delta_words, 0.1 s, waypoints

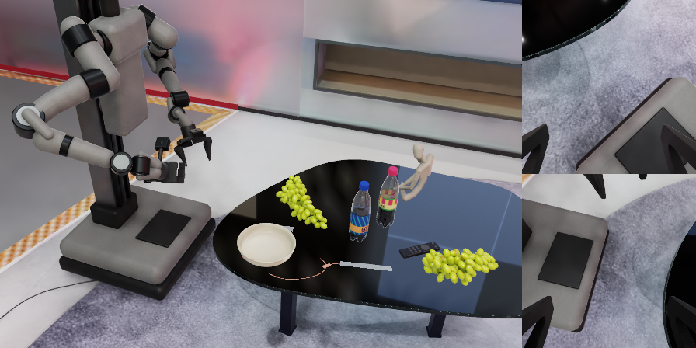R -302 1023 1487, 17 67 72, 99 -8 -15, 89. L -238 1107 1705, 28 78 -57, -90 0 -44, 89. Base. Camera 1247, 0 56 83, 100 0 0

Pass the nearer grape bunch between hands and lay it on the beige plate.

R away 1 tipaway 0 L right 1 ccw 1 B505500500
